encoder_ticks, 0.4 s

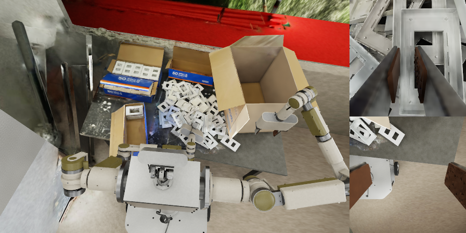R joints 32 14 -110 108 116 38, 310 -475 395, 1 -1 -100, -1 -100 1, 84. L joints 47 110 -67 3 84 -68, 474 -130 54, 72 -6 -69, -30 -92 -23, 15. Camera -148 -43 1386, 45 3 -89, 8 -100 1
2415,2209,801,3279,3370,2482,84,2586,3300,1290,2086,2999,1273,15

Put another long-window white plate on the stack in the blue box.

2415,2209,801,3279,3370,2482,84,2561,3290,1255,2060,3025,1274,0
